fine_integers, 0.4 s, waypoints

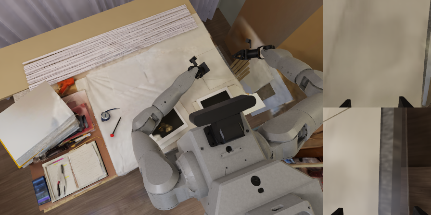R 553 -550 60, 46 64 -62, 7 -72 -69, 52. L 526 -295 79, 24 -64 -73, 8 -74 67, 36. Camera 94 198 1228, 24 -10 -97, -36 -93 1
55298,-55048,5970,-23025,1412,-5964,5238,52633,-29503,7919,23992,2017,2529,3579

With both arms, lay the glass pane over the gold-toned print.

55820,-55705,5048,-22981,1438,-5867,5330,53286,-30572,7230,24002,1871,2630,3716
